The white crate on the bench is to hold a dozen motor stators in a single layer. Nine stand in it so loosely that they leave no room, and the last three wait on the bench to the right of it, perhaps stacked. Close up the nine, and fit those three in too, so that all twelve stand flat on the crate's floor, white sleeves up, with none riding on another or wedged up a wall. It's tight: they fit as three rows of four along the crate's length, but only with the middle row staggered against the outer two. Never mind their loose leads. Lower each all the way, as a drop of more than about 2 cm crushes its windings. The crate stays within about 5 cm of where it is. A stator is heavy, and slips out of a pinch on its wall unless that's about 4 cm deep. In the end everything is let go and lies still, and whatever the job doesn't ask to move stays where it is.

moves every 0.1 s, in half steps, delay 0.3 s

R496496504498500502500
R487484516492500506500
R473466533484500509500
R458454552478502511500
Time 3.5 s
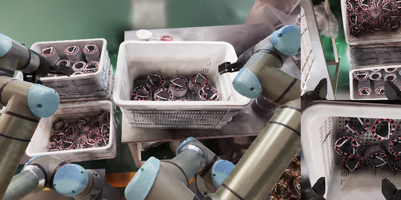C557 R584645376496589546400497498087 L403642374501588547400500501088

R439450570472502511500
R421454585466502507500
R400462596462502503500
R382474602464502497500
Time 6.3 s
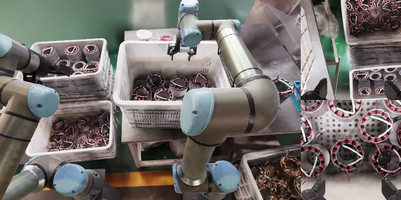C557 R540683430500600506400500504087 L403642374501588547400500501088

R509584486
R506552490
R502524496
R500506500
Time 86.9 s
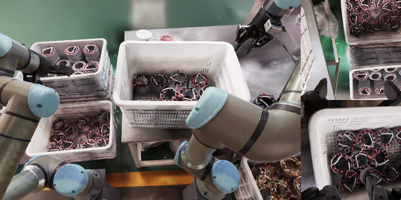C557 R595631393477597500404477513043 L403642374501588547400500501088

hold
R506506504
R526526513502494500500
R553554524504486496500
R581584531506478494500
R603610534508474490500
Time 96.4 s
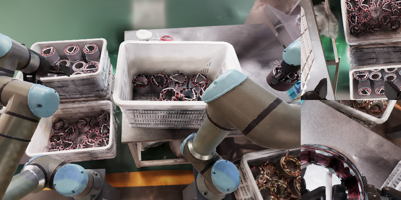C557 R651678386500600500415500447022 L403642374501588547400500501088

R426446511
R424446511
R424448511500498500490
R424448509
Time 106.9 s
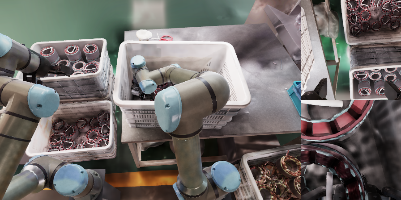C557 R484739409500600500405500532022 L403642374501588547400500501088

R500500500502500500511
R500500500502500500511
R500500496498500500505
R500502496
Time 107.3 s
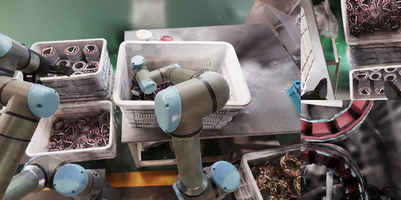C557 R484739410500600501405500532026 L403642374501588547400500501088

hold
hold
hold
hold
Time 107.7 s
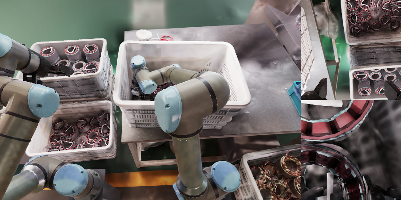C557 R484739409500600501405500532034 L403642374501588547400500501088

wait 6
R500486500
R500472500
R500442502
R500424502
R500398504502498500500
R500386504502494500500
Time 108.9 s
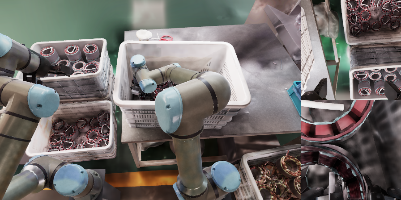C557 R484737409500600500405500532034 L403642374501588547400500501088

R506372504502492500500
R514372503500490500500
R528372503500490500510
R538374503500490500510
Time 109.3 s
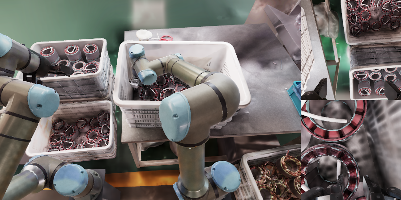C557 R484719409500600500405500530034 L403642374501588547400500501088

R550380504502490500509
R558384506502490502500
R570390507502490502500
R574392507500490500500
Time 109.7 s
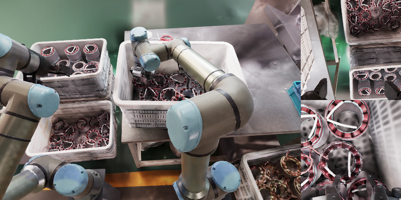C557 R490697409500600500403500524044 L403642374501588547400500501088

R578396505500490500500
R578396505502490500500
R578396505502490500500
R576394505502490500500
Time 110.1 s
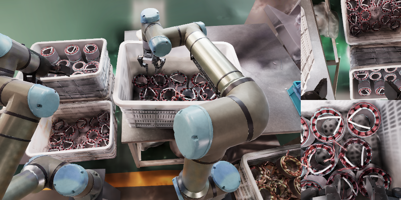C557 R502677410500600500402500518044 L403642374501588547400500501088

R578396505500490500500
R578396503502490500500
R578396503502490500500
R578396503502490500500
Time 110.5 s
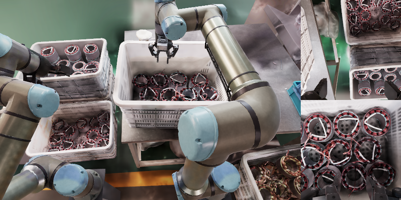C557 R516659411500600500401500511044 L403642374501588547400500501088

R564416504500490500500
R546436504500490500500
R522470503500494500500
R510486500
